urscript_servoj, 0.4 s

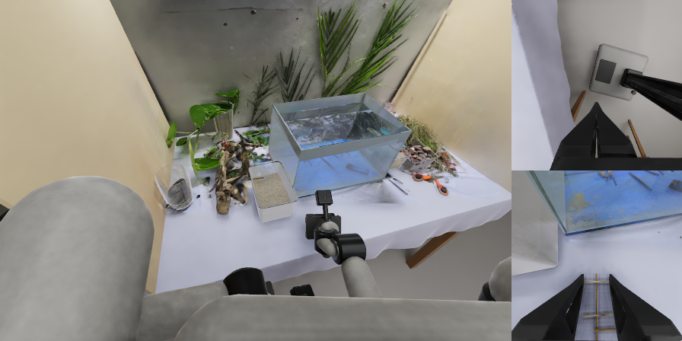R joints 30 7 -10 -121 -4 43 2, 482 -128 17, 74 7 -67, 8 -100 -1, 40. L joints -4 49 -76 -139 3 77 1, 194 27 48, 6 -20 -98, -97 -26 -1, 0. Torso joints 672. Base. Camera 68 62 663, 70 1 -72, 2 -100 1
servoj([0.5211, 0.1296, -0.1719, -2.1039, -0.0775, 0.7465, 0.0295]) # right
rq_move(142) # right
servoj([-0.0735, 0.8611, -1.3195, -2.4200, 0.0440, 1.3498, 0.0153]) # left
rq_move(255) # left
set_torso([0.672])
set_base([0.000, 0.000, 0.0000])

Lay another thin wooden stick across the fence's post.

servoj([0.5167, 0.0919, -0.1702, -2.0823, -0.1286, 0.7312, -0.0039]) # right
rq_move(160) # right
set_base([0.000, 0.000, 0.0006])
